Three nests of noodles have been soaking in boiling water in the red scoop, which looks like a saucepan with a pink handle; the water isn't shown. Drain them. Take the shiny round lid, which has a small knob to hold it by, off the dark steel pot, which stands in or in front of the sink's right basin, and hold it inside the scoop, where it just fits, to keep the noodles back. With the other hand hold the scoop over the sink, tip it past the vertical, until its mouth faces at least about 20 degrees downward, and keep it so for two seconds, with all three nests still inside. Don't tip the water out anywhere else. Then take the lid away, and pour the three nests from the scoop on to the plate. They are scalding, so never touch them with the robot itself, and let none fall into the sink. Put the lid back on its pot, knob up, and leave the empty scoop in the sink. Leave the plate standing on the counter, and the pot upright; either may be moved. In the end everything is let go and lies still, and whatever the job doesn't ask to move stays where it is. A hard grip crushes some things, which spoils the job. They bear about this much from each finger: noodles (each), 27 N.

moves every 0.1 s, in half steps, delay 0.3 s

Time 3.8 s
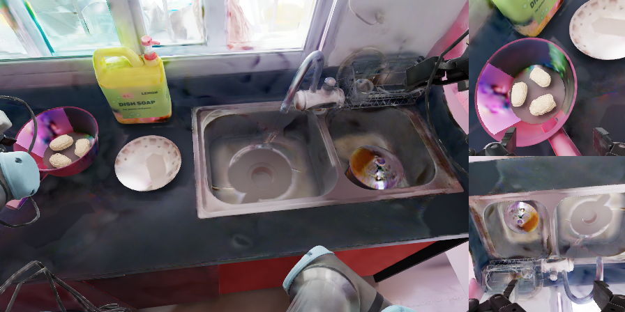C557 R590592351501587549400503497088 L379662353508591540568524431087

L479556461496444471500
L483546466495452474500
L487536473496462481500
L492526480497474487500
L495518487498484491500
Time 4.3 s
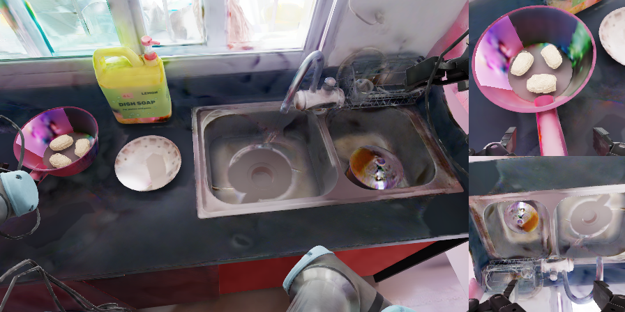C557 R590592351501587549400503497088 L374673346511591541592506462087

L497510493499490496500
L499506496
hold
hold
hold
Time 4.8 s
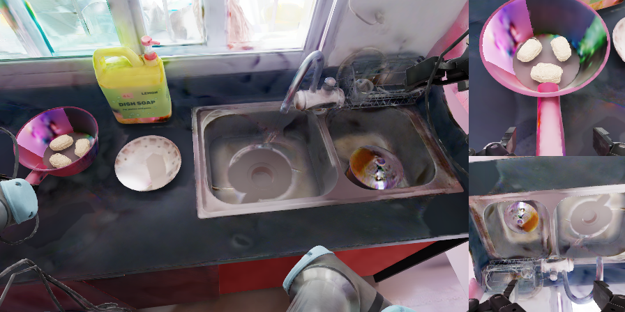C557 R590592351501587549400503497088 L373676343511591541596500472087

hold
R504504503
R516514511493502503500
R536532526487502503500
R559556543476504507500
R579580561468504508500
R598610579457506510500
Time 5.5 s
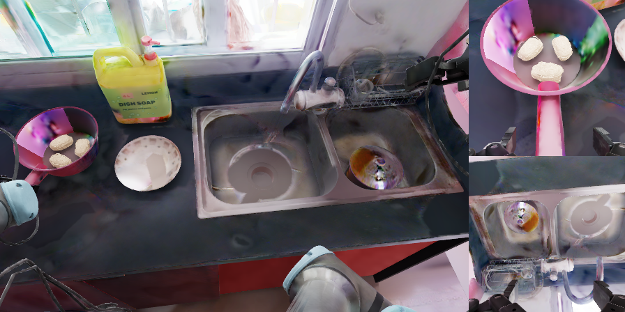C557 R591593352500588548400502497088 L373677343511591541596500474087

R610642592449506510500
R616674601443506509500
R617706608437504508500
R589668584450504504500
R583688582448502504500
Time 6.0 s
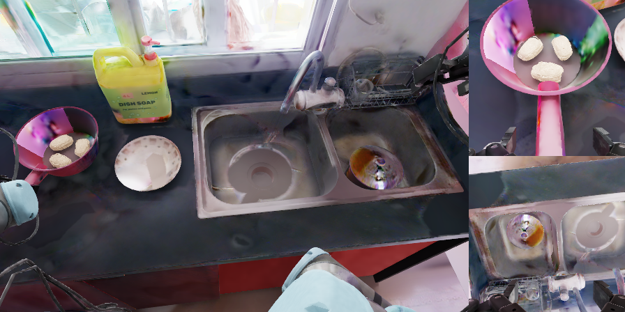C557 R604609363497596529400497500088 L373677343511591541596500474087

R576710579445500501500
R574742578441498500500
R555698560451498498500
R548714555451496498500
R539722547452496496500
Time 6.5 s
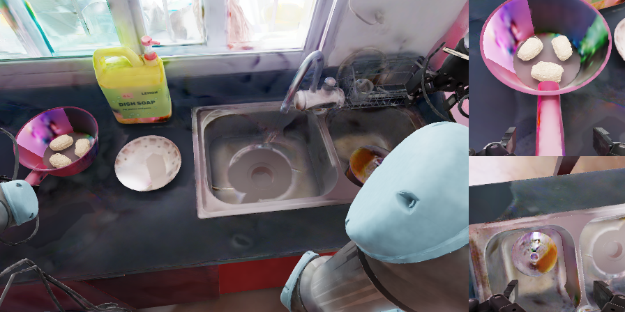C557 R618638376495600500400495503088 L373677343511591540596500474087

R535736540450494496500
R526738532450492494500
R518720522455492493500
R512688513462492494500
R507640507473494494500
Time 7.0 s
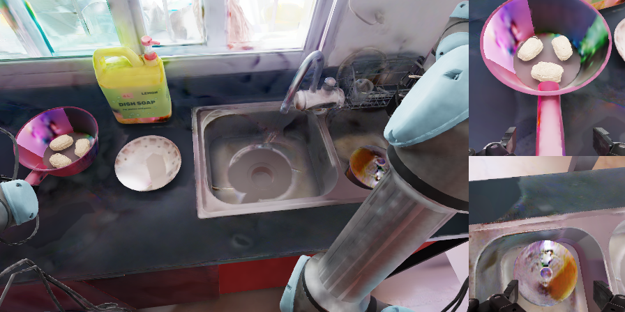C557 R625668383496597476400497502088 L373677343511591541596500474087

R504592503482496496500
R502552502490498498500
R500528502
R500514502
R500506502
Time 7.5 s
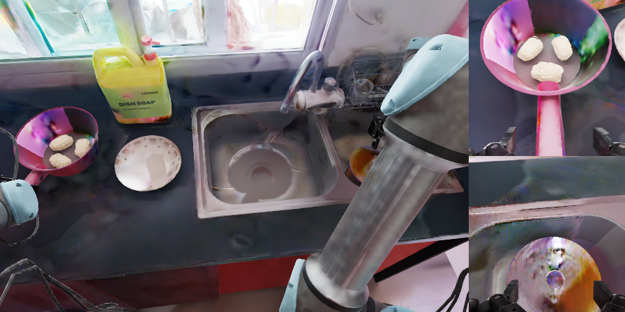C557 R627695385500591459400500499088 L373677343511591541596500474087

hold
hold
hold
hold
hold
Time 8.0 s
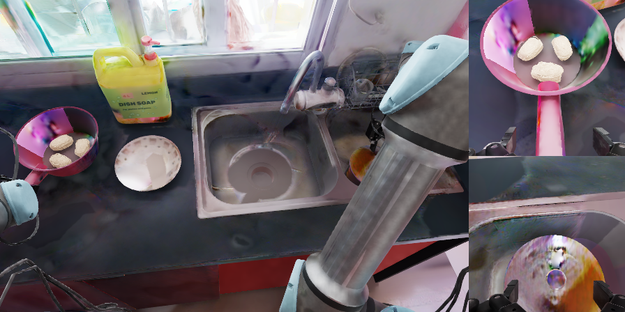C557 R627696385500591458400500499088 L373677343511591541596500474087

R499506494500500500474 L501510506500500500487
R498514489500500500474 L501520515500500500487
R498520487500500500474 L502530519500500500487
R497524483 L503534523
R499520485500500500487 L502530519500498500493
R498522487 L503530517
R498520489 L503528515
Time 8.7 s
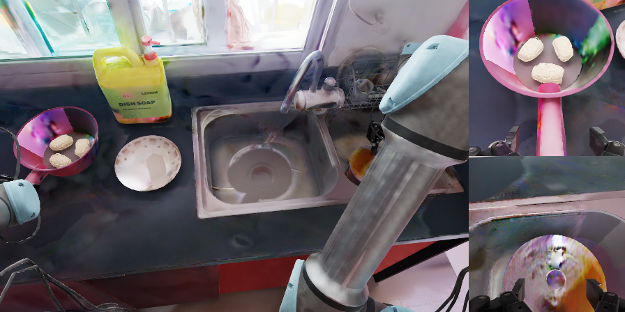C557 R626698385501591458400500499062 L373679345511591541596500474075

R500520492 L503528513
R500520492 L503528513
R499520494 L504528511
R499518494 L504526511
R499516494 L504524509
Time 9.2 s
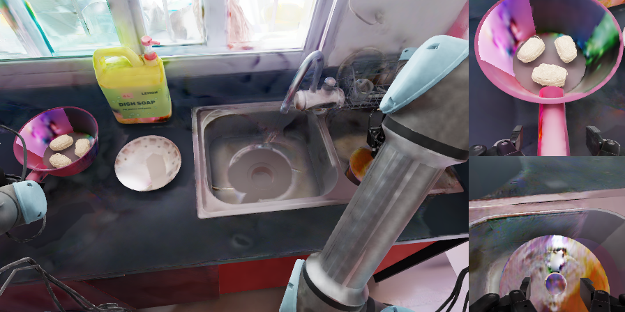C557 R626701383501591458400500499062 L374682348511590541597500475075

R499516494 L502522509
R499514494 L503520507
R499512494 L503518507
R501510496 L503516505
R501510496 L501514504
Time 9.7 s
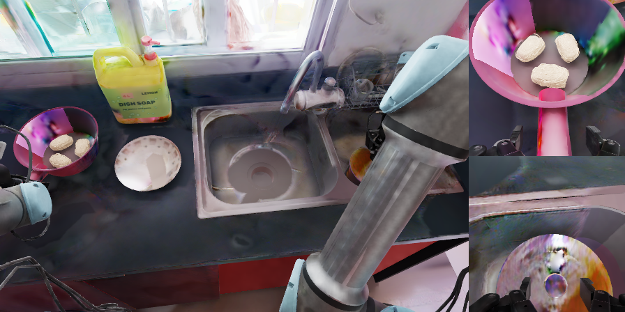C557 R626703383501591458400500499062 L374686349511590541597500475075

R501510496 L501514504
R501510496 L502512502
R500508498 L502512502
R500508498 L502512502
R500506498 L502512502
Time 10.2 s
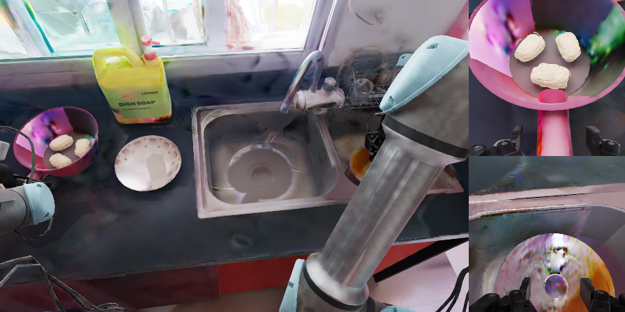C557 R626705382501591458400500499062 L374688350511590541597500475075

R500506498 L502512502
R500506498 L502510502
R501508496 L502510502
R501508496 L502510502
R501508496 L502510502
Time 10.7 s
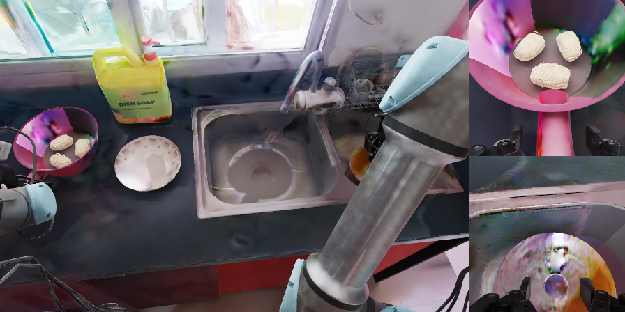C557 R626706382501591458400500499062 L374689351511590541597500475075

R501508496 L502510502
R500506498 L502510502
R500506498 L502508502
R500504498 L502508500
L500506500
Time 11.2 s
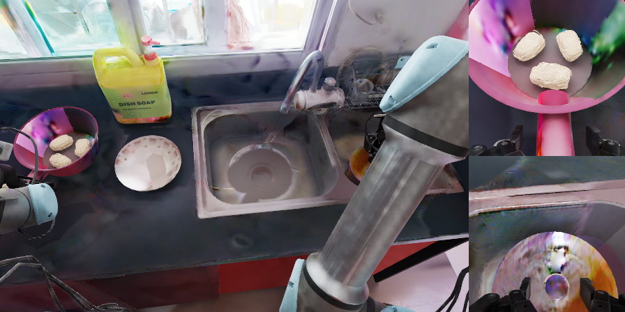C557 R626707382501591458400500499062 L375690351511590541597500475075

L500504500
hold
hold
hold
hold
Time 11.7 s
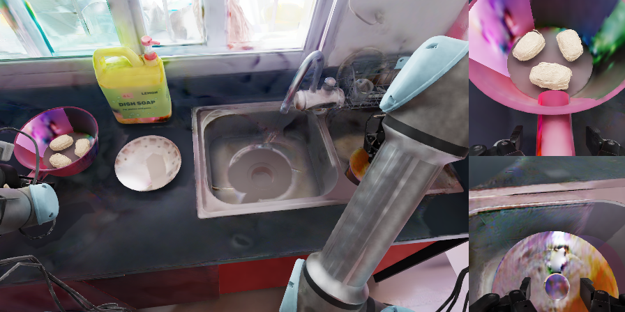C557 R626707382500591458400500499062 L375691351511591541597500475075

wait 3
R500500500500500500460 L500500500500500500460
R500500500500500500460 L500500500500500500460
R500500500500500500460 L500500500500500500460
hold
R500500500500500500460 L500500500500500500460
R500500500500500500466 L500500500500500500460
R500500500500500500469 L500500500500500500462
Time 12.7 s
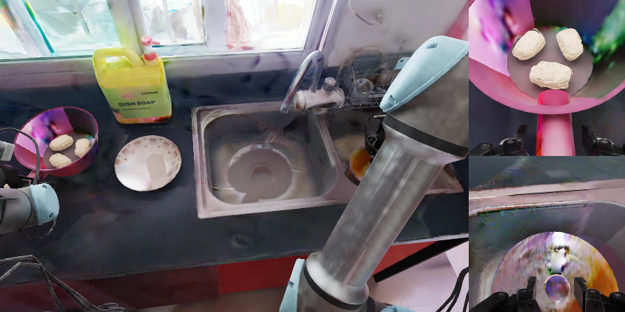C557 R626707382500591458400500499034 L375691351511591541597500475052

R500500500500500500469 L500500500500500500463
R500500500500500500469 L500500500500500500463
L500500500500500500463
hold
hold
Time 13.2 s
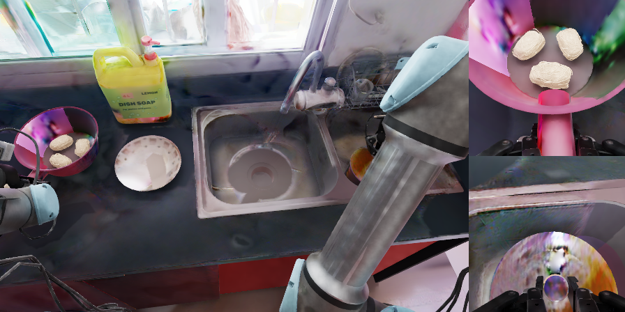C557 R626707382500591458400500499032 L375691351511591541597500475037

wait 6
R500484500
R500470500
R500436500
R500404502
R502382502
R502370502
R502362502
R500360502
R500358502
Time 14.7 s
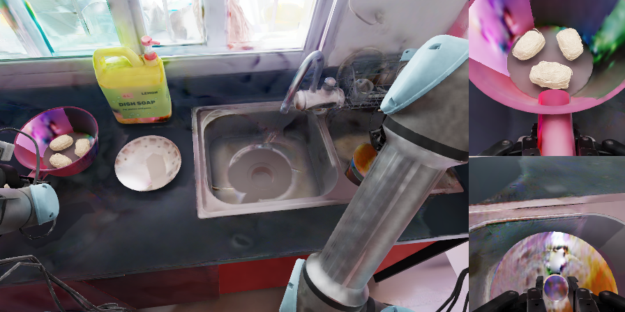C557 R626696382500590457400500499032 L375691351511591541597500475037

R500356502
R500356502
R500356502
R500356500
R500356500
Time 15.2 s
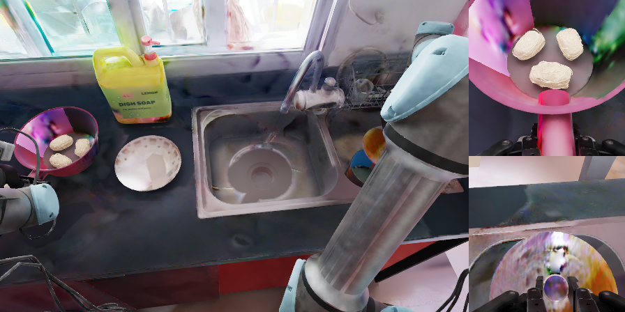C557 R626678382500590457400500499032 L375691351511591541597500475037

R500390500
R500422500
R500454500
R500474500
R500484502
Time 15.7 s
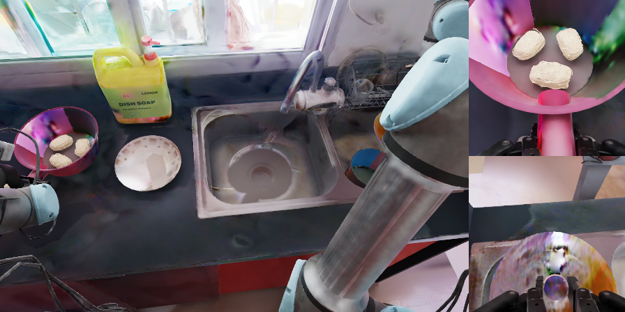C557 R626657382500590457400500499032 L375691351511591541597500475037

R500490502
R500494502
hold
hold
hold
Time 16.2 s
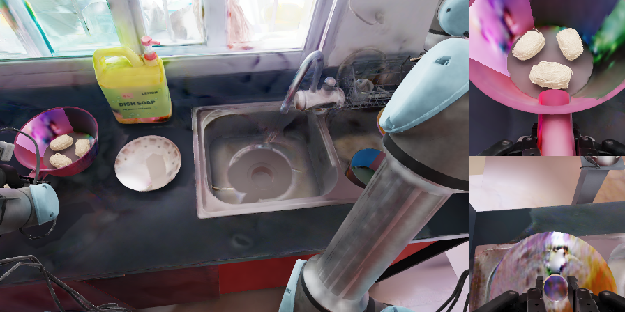C557 R626653382500591458400500499032 L375691351511591541597500475037

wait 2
R474498505
R405484513
R305468517502500500490
R194448507504500501490
R231454500
R295464493
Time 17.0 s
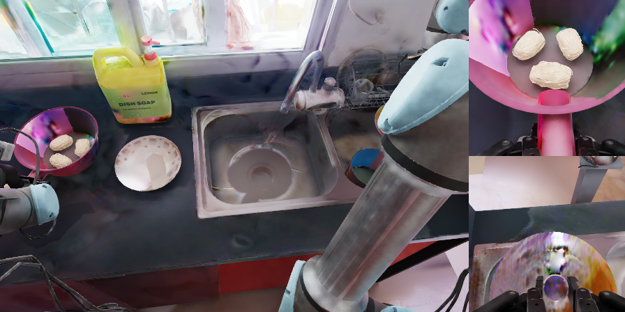C557 R620652383501591458400500499032 L375691351511591541597500475037

R250456467
R186444429
R226450433
R293462443
R271456412
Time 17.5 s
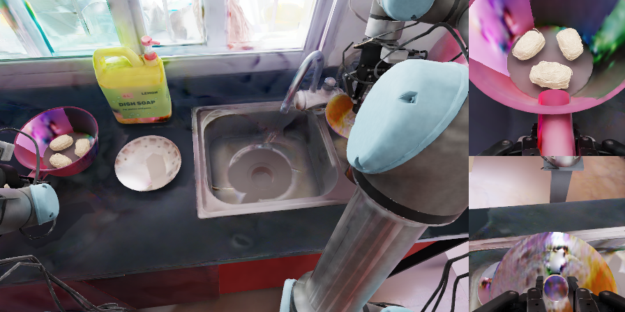C557 R584646383500592460400500499032 L375691351511591541597500475037

R249450379496500499490
R289458393
R292458378
R340466394
R390476420
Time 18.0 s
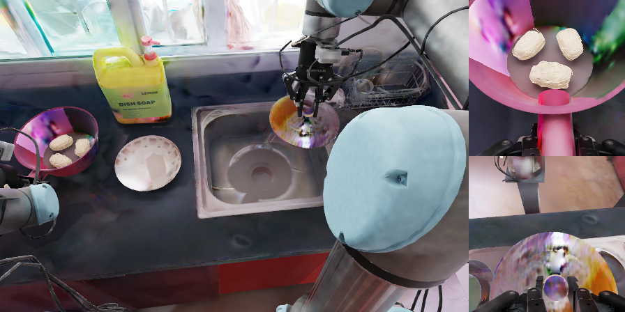C557 R541638370500591459400500499032 L375691351511591541597500475037

R431486447
R465492470
R483498484
R493500493
R497500495
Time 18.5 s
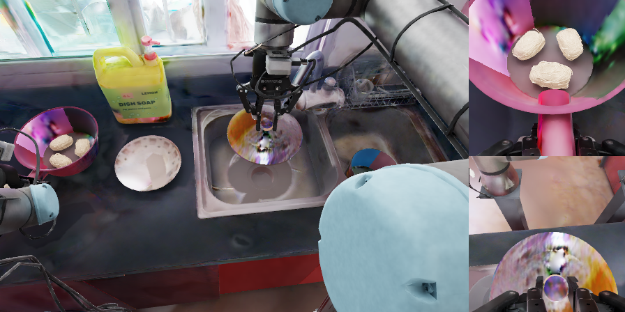C557 R522634358501591459400500499032 L375691351511591541597500475037

hold
hold
hold
hold
L500480500
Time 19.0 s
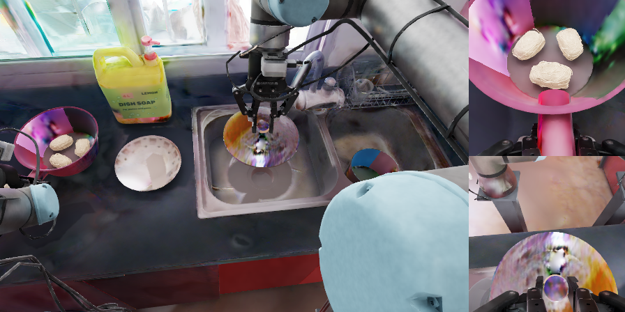C557 R521633357501591458400500499032 L375691351511591541597500475037

L500460500
L503434474
L506414450
L506422442
L507436438
L507454444
L506464450
L505470454
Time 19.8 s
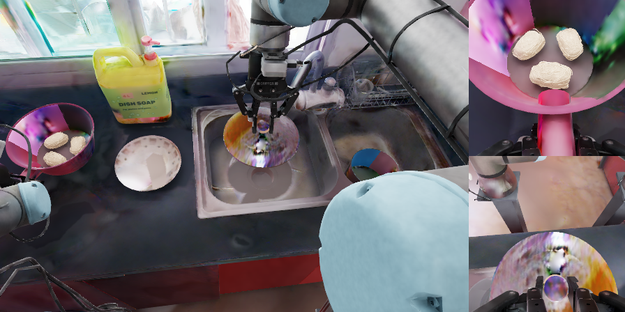C557 R521633357501591458400500499032 L375681346511591541597500474037

L505474456
L504476460
L503480466
L507460448
L508440430
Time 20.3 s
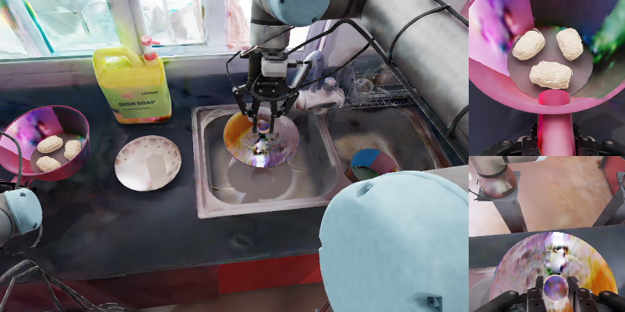C557 R521633357501591458400500499032 L376676340511591541597500474037

L507444438
L506458452
L504474472
L501486484
L502494492
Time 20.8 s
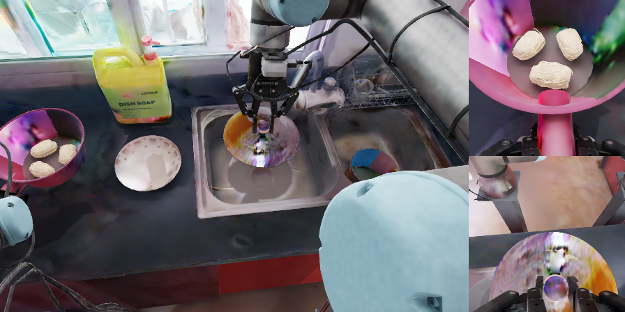C557 R521633357501591458400500499032 L377670332511591541597500474037

L501496496
hold
hold
hold
hold
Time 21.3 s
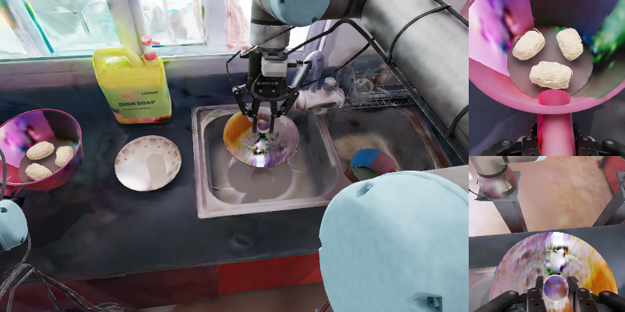C557 R521633357501591458400500499032 L377668329511591541597500475037

hold
L506500511500504500490
L525494536498518500490
L558488573498540502490
L603478615498566502490
L655472652495592503490
L711468676497614504490
L679474641497594504490
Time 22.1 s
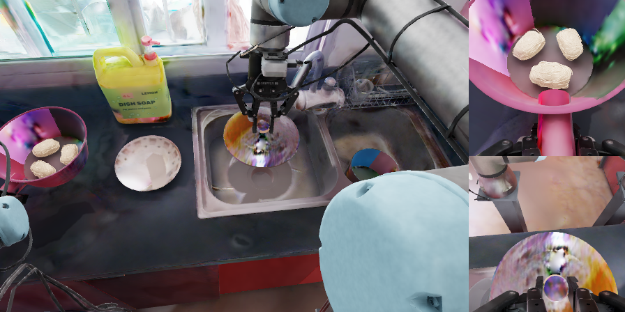C557 R521633357501591458400500499032 L381667334514591539594500465037

L722476642498604502490
L763478634498614502490
L720484604498592500490
L764484595500606500490
L699490563500578500490
